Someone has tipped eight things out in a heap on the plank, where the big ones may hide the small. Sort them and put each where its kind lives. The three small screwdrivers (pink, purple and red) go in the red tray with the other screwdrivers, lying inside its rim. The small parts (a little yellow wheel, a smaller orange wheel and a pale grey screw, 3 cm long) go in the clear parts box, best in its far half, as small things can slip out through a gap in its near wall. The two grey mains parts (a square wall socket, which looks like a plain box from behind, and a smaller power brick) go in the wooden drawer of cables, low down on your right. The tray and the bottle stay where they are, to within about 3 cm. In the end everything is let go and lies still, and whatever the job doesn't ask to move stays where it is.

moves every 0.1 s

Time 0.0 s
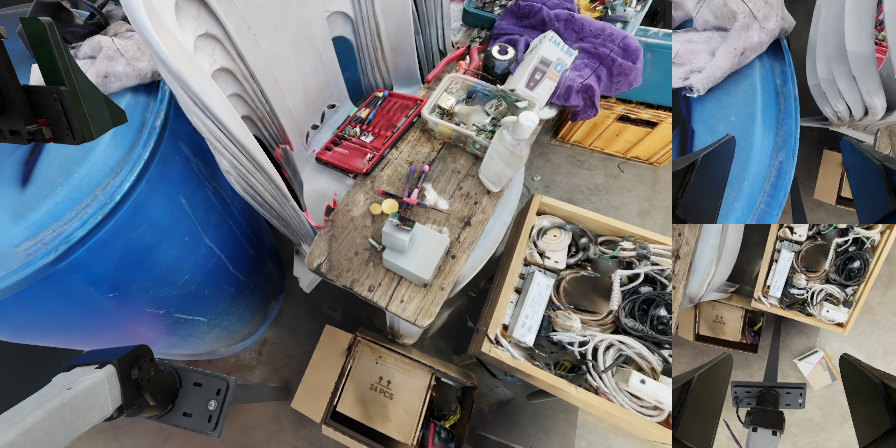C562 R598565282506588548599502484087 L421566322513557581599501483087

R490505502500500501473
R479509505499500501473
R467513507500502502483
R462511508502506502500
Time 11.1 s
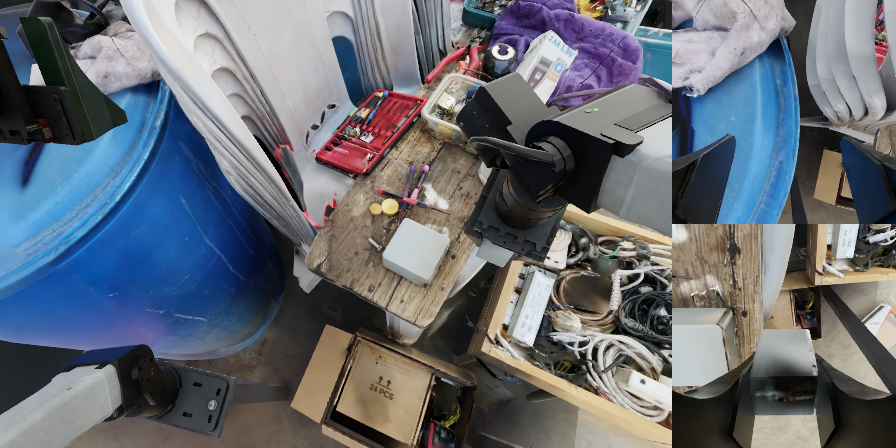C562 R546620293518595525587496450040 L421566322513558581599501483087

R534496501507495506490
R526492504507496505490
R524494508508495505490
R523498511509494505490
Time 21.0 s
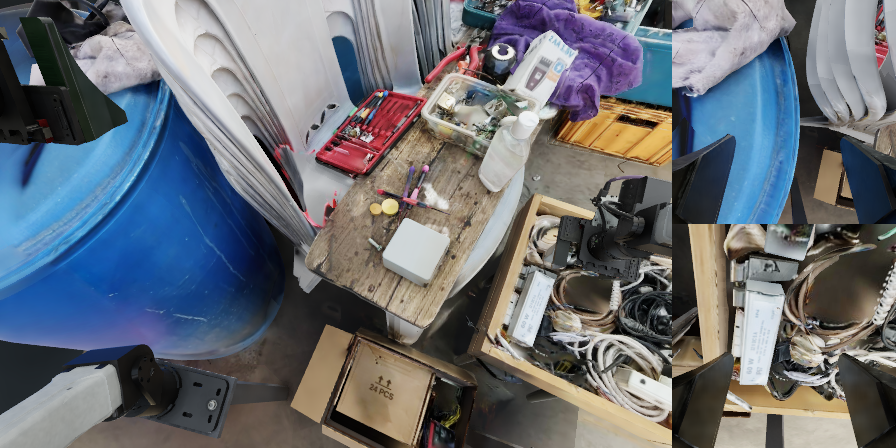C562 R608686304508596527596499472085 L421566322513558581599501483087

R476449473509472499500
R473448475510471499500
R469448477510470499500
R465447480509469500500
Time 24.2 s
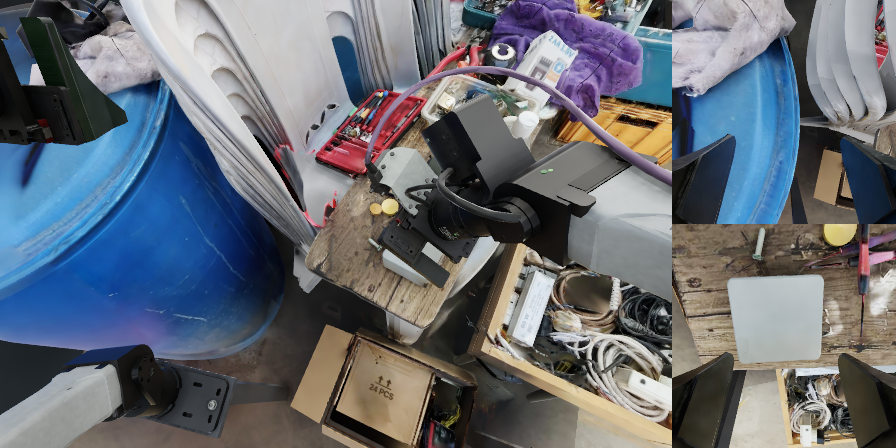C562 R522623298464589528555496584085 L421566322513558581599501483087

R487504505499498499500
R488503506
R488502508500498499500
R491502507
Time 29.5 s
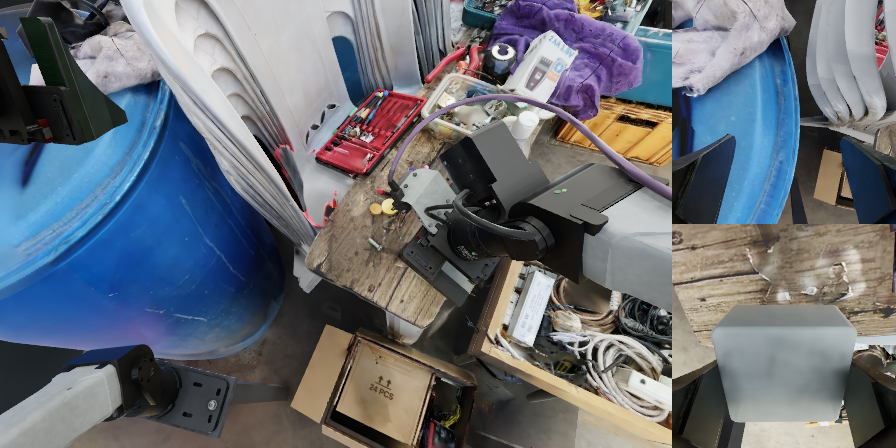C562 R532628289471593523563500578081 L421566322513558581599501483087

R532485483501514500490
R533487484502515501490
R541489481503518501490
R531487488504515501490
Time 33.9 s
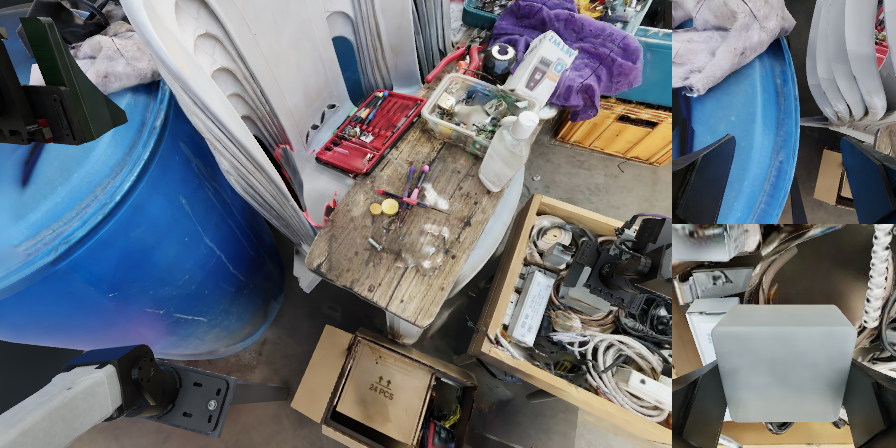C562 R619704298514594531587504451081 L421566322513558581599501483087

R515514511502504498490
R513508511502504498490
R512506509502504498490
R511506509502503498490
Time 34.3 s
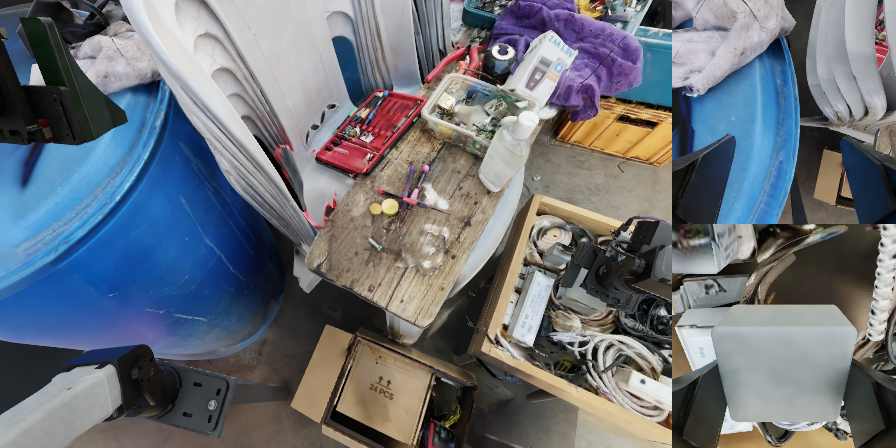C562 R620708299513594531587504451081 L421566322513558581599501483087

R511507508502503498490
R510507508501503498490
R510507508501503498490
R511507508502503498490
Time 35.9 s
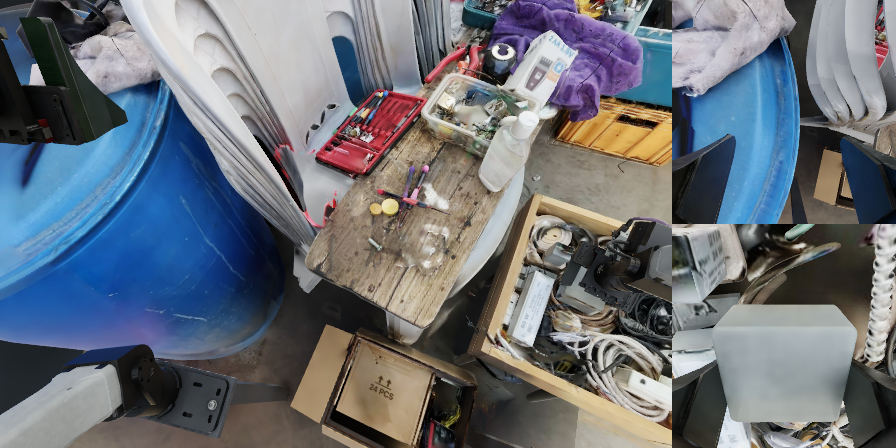C562 R622712301516594531585503448081 L421566322513558581599501483087

R500500501500500500514
R500500501500500500506
R500500500500500500505
hold
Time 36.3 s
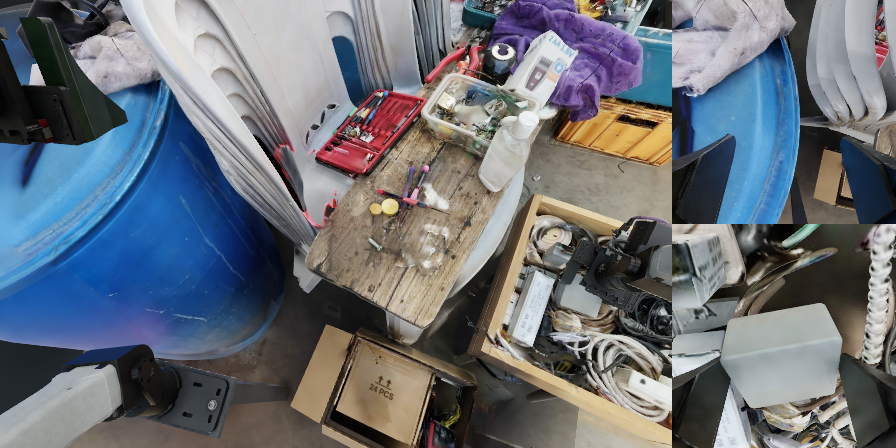C562 R623711302517593531585502448086 L421566322513558581599501483087

R498501499
R497501498
R497501498
R497501497
R497501498
R497501498
R497489498500499501500
R496477498500498500500
R494458497501494500500
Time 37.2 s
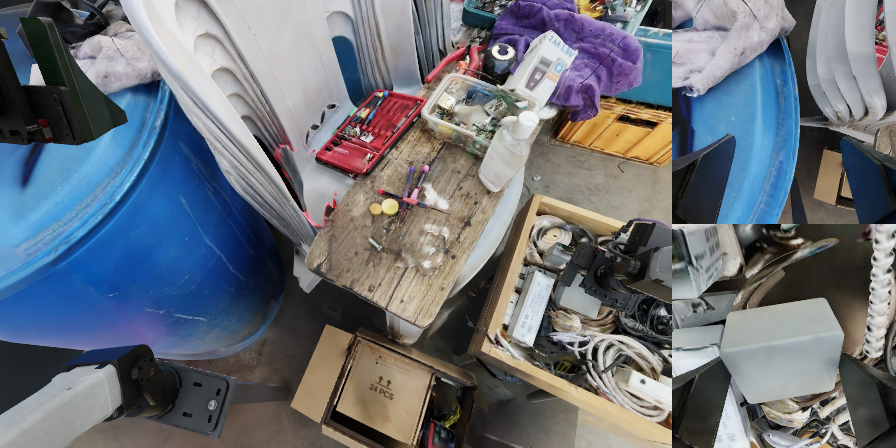C562 R621711299516594530585502448086 L421566322513558581599501483087

R495438503504491499500
R493423509507486499500
R487419511508482499500
R473424505506479500500
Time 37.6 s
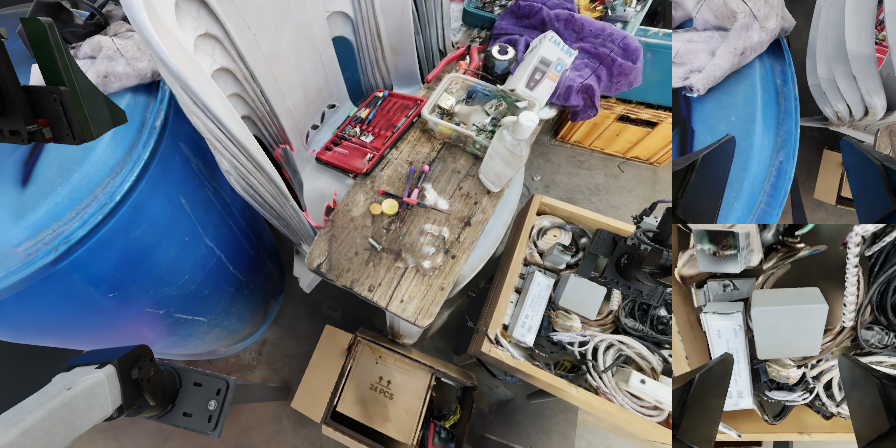C562 R621689301516591537589503455086 L421566322513558581599501483087

R463431499505477501500
R449439496504474501500
R442444495505473502500
R439447493505472501500
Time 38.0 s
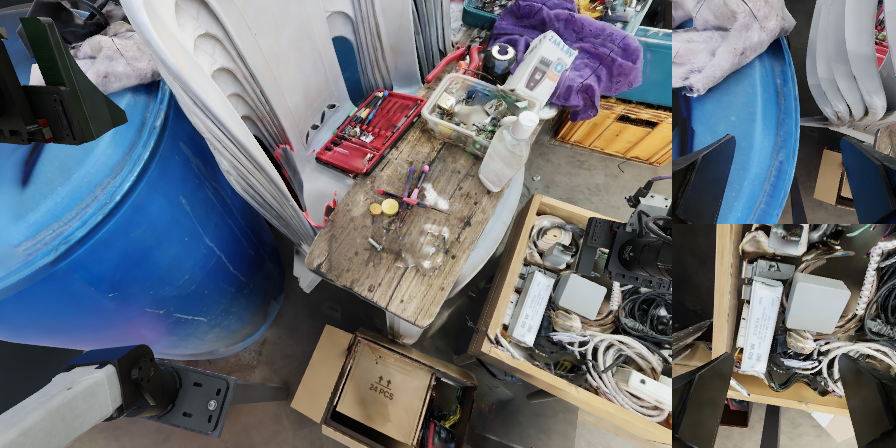C562 R608671301507589545597504476086 L421566322513558581599501483087

R439449492506472501500
R441448489506472501500
R443447486506471501500
R445446482506471501500
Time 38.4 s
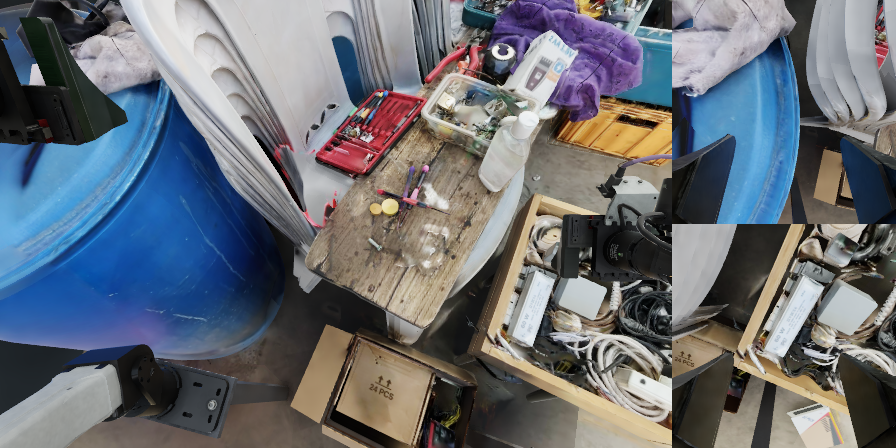C562 R591654300495585552600504502086 L421566322513558581599501483087

R446446479506471501500
R448447474505471501500
R449449471504470501500
R450449468503470501500
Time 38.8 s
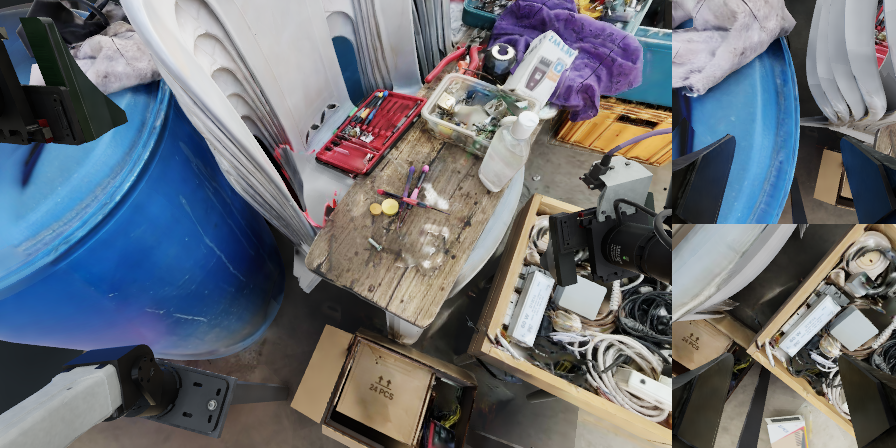C562 R577635296482580557596502528086 L421566322513558581599501483087

R451450466502470501500
R451448467503471501500
R452442472505471501500
R448442479506472501500
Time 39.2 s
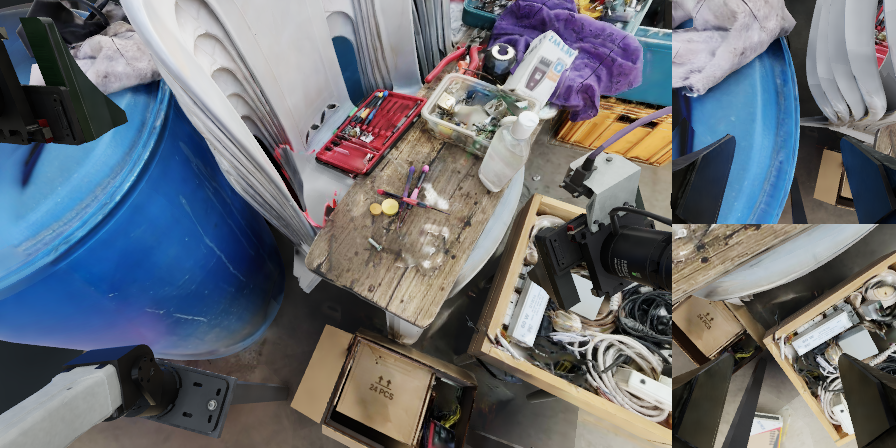C562 R563619289467577555585499552086 L421566322513558581599501483087

R446445483505472501500
R448460493504476501500
R453473501503480500500
R457482508503483500500
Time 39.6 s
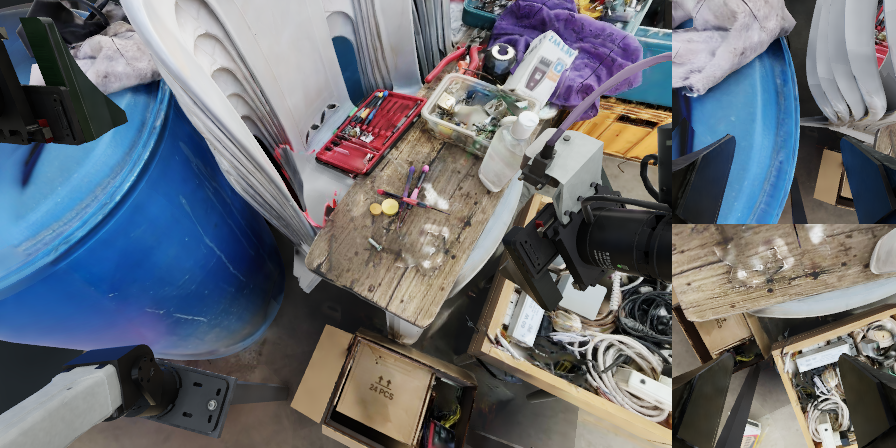C562 R547608289455575549571497570086 L421566322513558581599501483087

R462494518503484500500
R467500526505486500500
R469502533507486501500
R475496528509488502500
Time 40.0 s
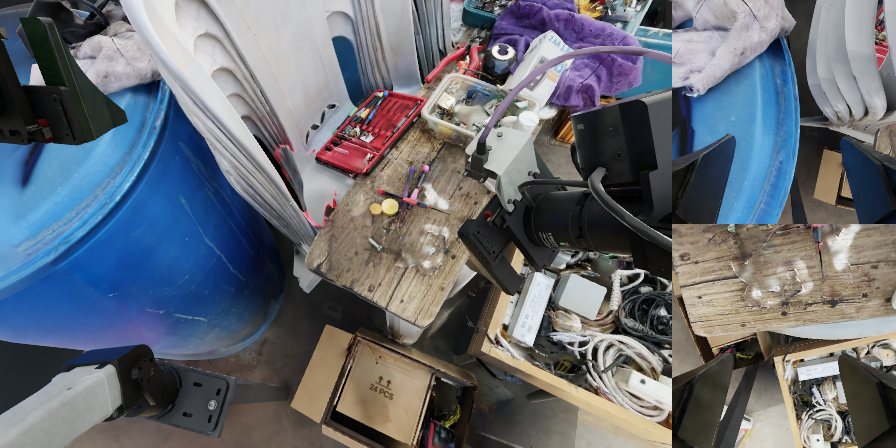C562 R539613295452578540563498578086 L421566322513558581599501483087

R474494532511488504500
R473496536511488504500
R469502542510487504500
R474499533509488504500
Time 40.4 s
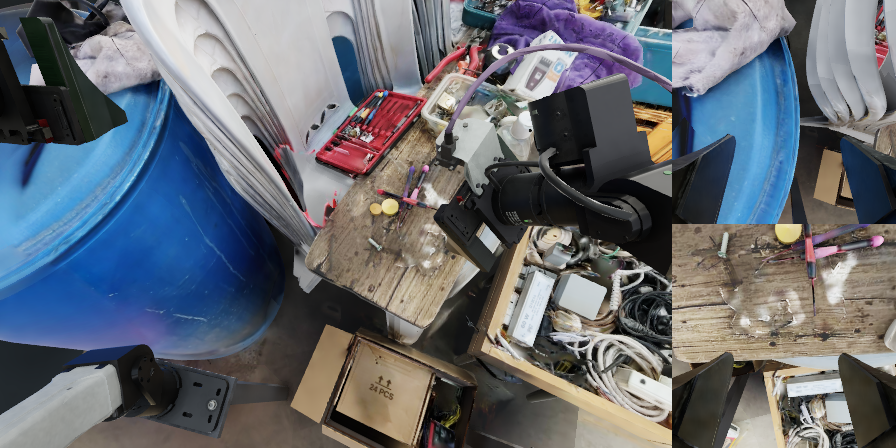C562 R534618304450577538558497582086 L421566322513558581599501483087

R475498532508490503500
R474497534507491503500
R472500536506492503500
R474504531504492503500
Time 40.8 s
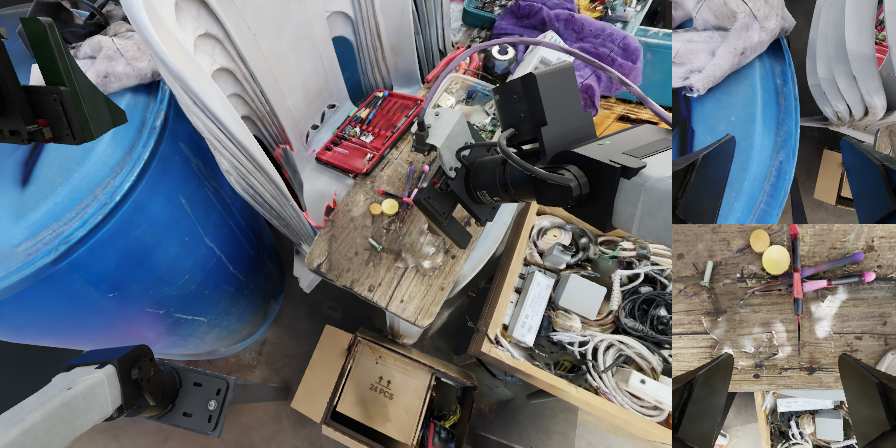C562 R528622313448578536554497584086 L421566322513558581599501483087

R478503525504493503500
R479499523504493503500
R481497520505494503500
R483494515505494503500
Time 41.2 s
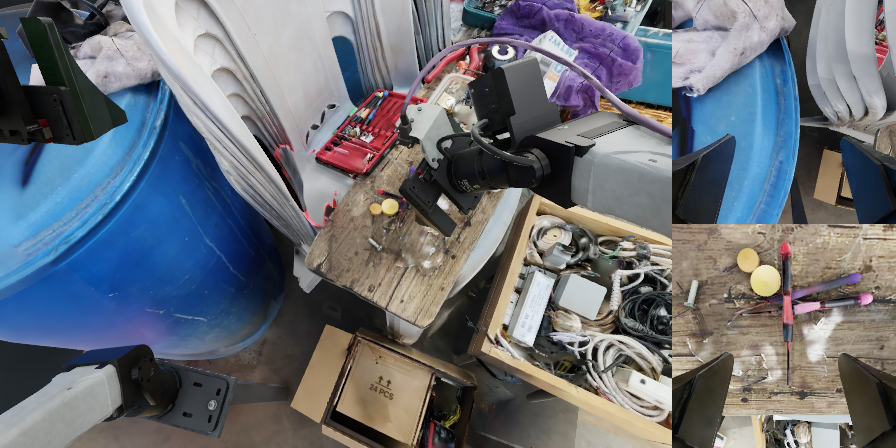C562 R525626318448578535553497585086 L421566322513558581599501483087

R485495511504494503500
R486495511504494503500
R486496511504495503500
R486497510503495503500
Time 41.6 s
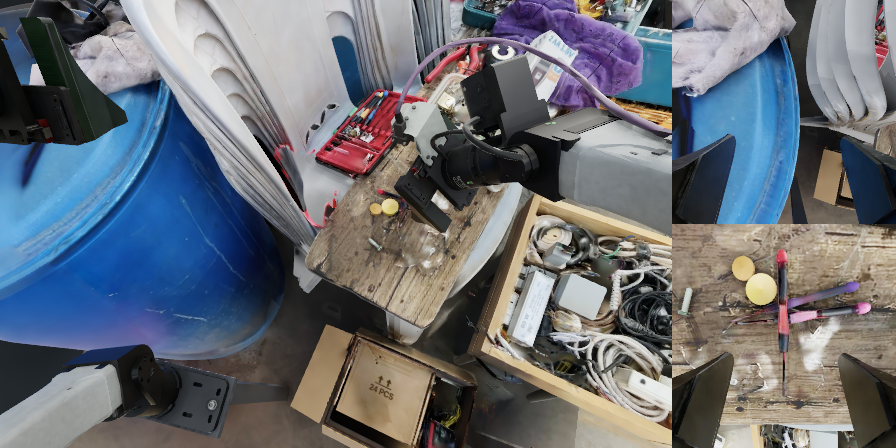C562 R524627320448578534553498585086 L421566322513558581599501483087

R486497510503495503500
R486496511504495503500
R487495508504495503500
R488493506504495503500
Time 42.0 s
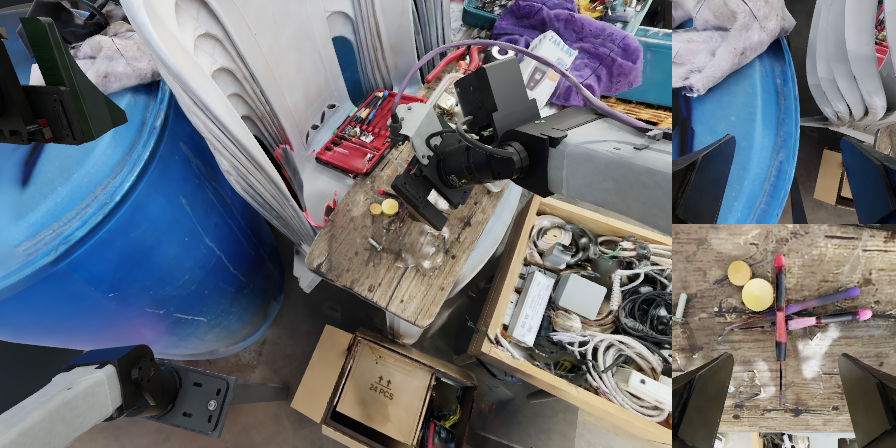C562 R523629322448579533552498585086 L421566322513558581599501483087

R488491506504495503500
R489491506504495504500
R489492505504495503500
R490493504504495503500
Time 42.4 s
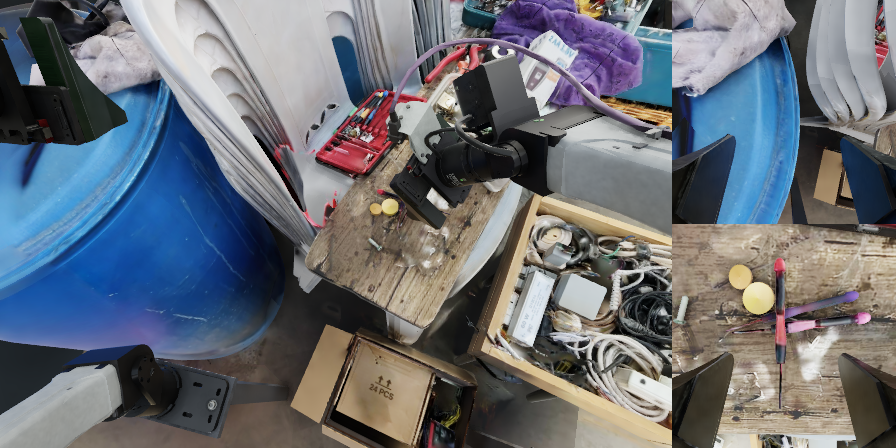C562 R522628322447578533551498586086 L421566322513558581599501483087

R491493504504496503500
R493494504503497502500
R496496503502498501500
R498498502
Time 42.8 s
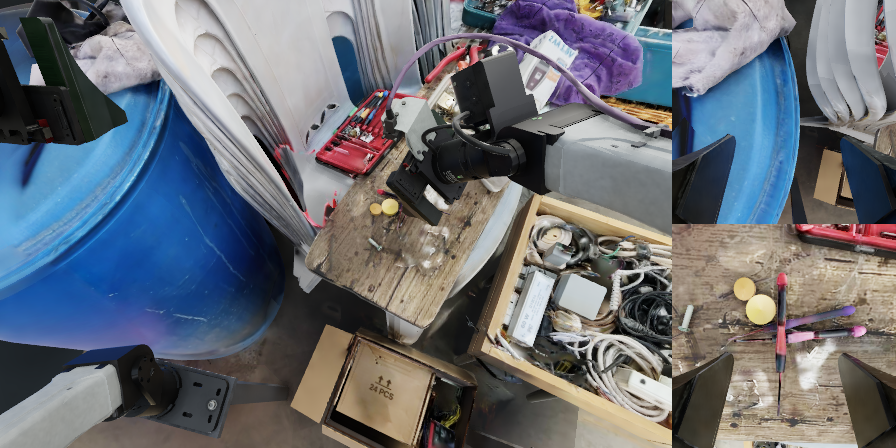C562 R520626323445576534549496587086 L421566322513558581599501483087

hold
R501502499
R501502499
R501502499
R501502499
R501501499
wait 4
R499508499497502500460
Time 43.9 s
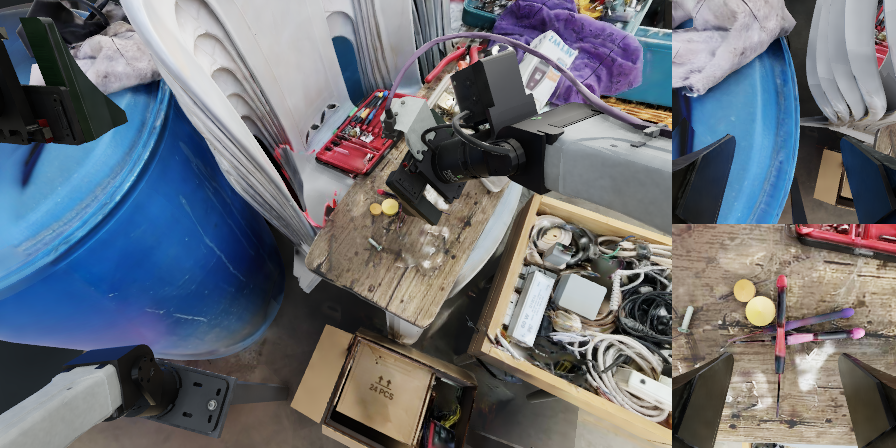C562 R520626324444576534548496588079 L421566322513558581599501483087

R498514498496504499460
R498514498496504499460
R499512500496504499479
R501511502497504499485
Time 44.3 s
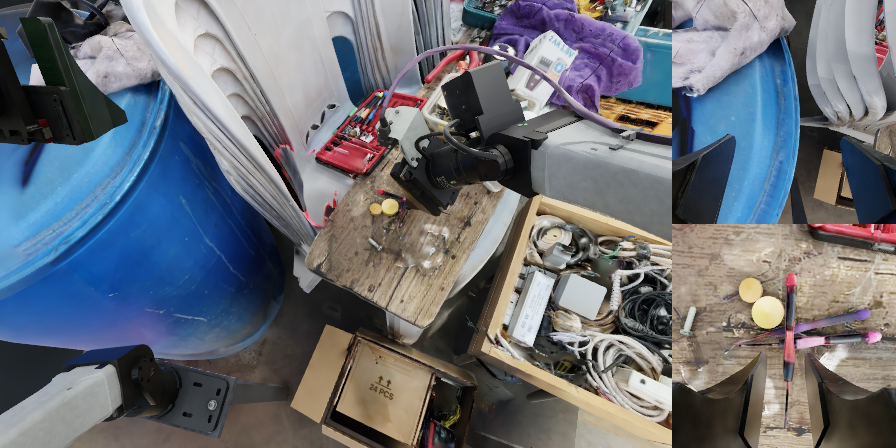C562 R519631322445578531548499588029 L421566322513558581599501483087

R503511503497505499500
R502509504498505499500
R502504505499504499500
R502504505499504499500
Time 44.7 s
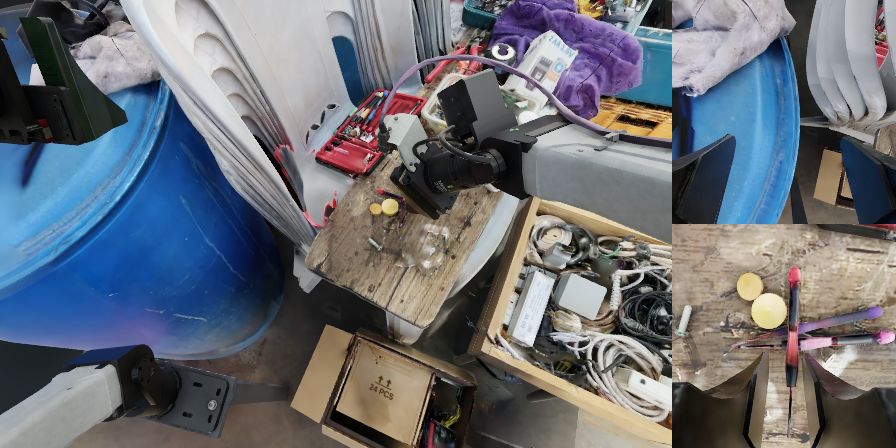C562 R519634322446579529549502587027 L421566322513558581599501483087

R502505505499504499500
R503506504499504498500
R503504504499504499500
R503501505500504499500
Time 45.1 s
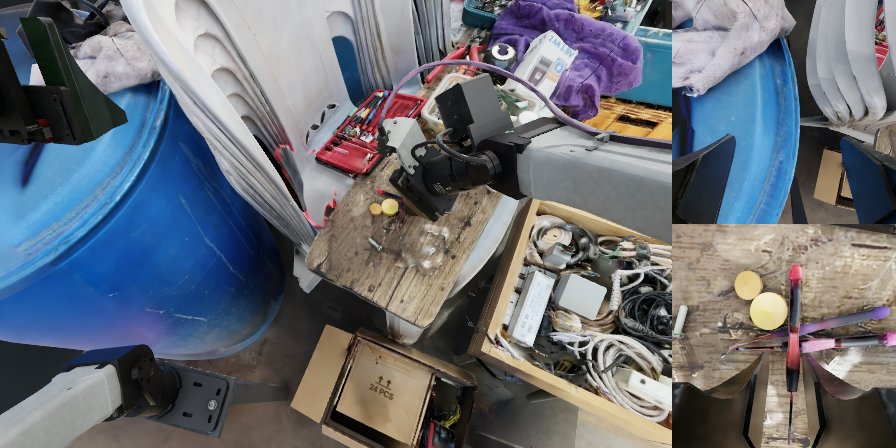C562 R519636322446580528549503587027 L421566322513558581599501483087

R502499505500504499500
R502499505501504499500
R502499505501504499500
R503499505500504499500
R502499504500503499500
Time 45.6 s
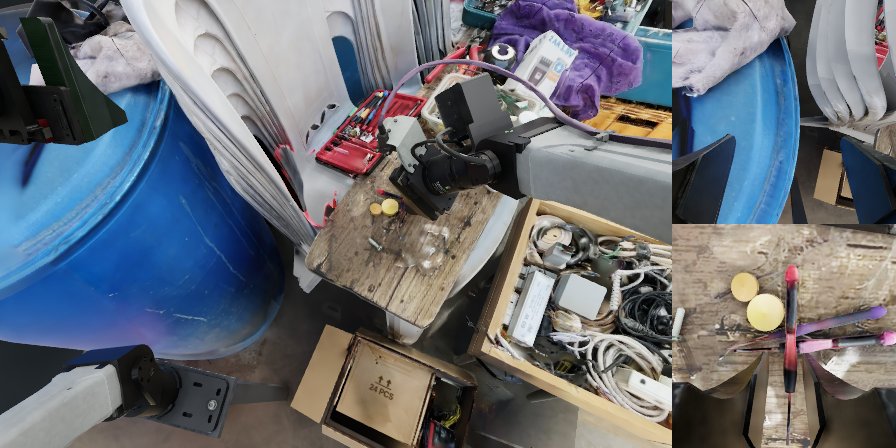C562 R519636322447580529551503586027 L421566322513558581599501483087

R502499503
R502500501
hold
hold
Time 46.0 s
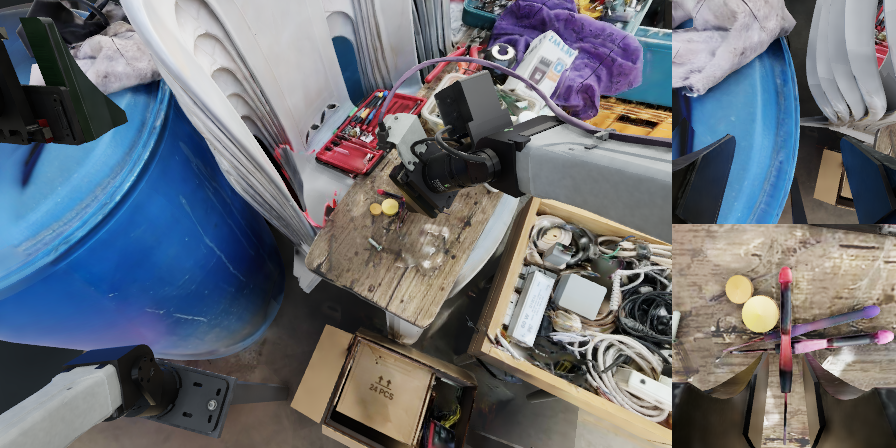C562 R519636323448580530552502585027 L421566322513558581599501483087

hold
R501501499500500500472
R501501499500500500472
R501501499500500500487
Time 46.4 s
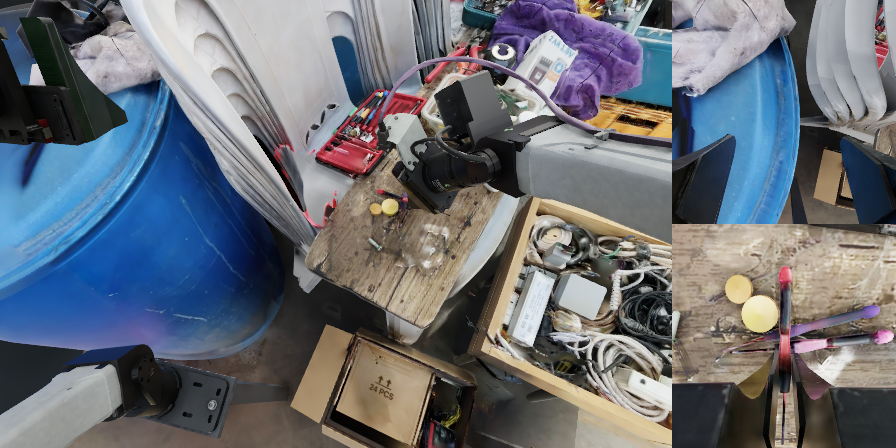C562 R519636323448580530552502585010 L421566322513558581599501483087

R500501499500500500490
R500500499500500500490
R500501499500500500490
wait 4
R500490501502501501490
R499480503504502502490
R496471510505508505490
R494462517506515508490
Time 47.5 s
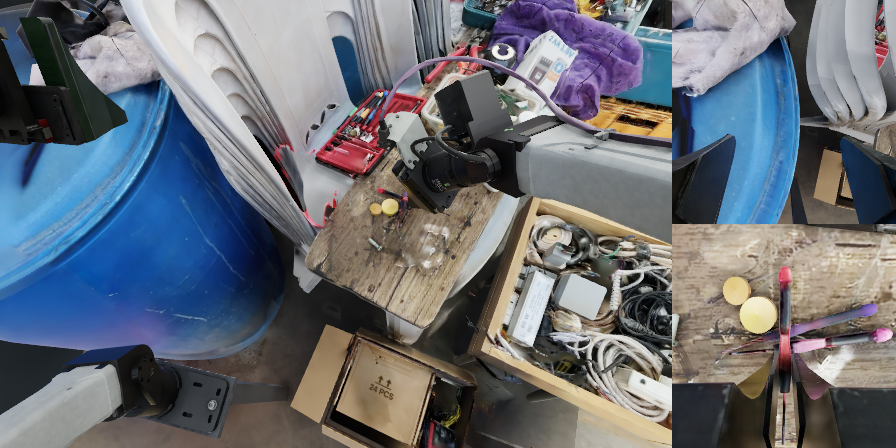C562 R519635324448580532556503583010 L421566322513558581599501483087

R491457523507520511490
R489454527508523512490
R488455529508525513490
R488456530508526513490
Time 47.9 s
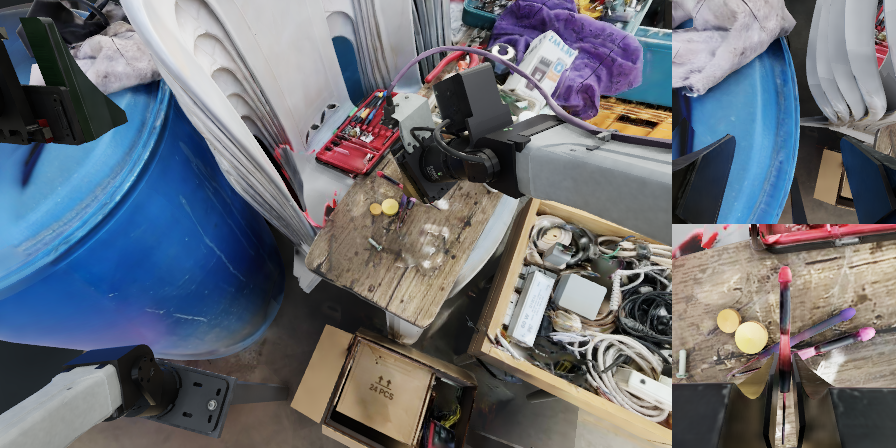C562 R517632328451576543572507569010 L421566322513558581599501483087

R489456532509527514490
R490456534509527514490
R491458534509527514490
R491460534509527514490
